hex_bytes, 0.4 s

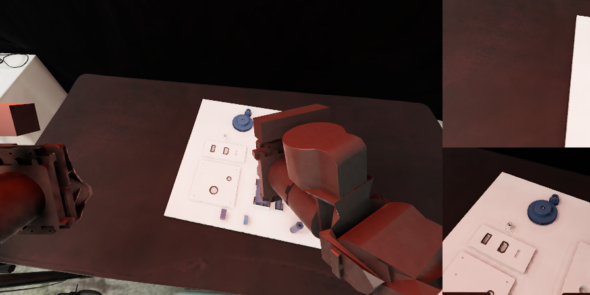R 83 381 182, -24 58 78, 96 1 28, 9. L -214 315 112, -2 67 74, 100 1 2, 25. Camera 528, 1 85 53, 100 -1 0

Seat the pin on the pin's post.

9578019E88668567ADFFF800800800800800800A89
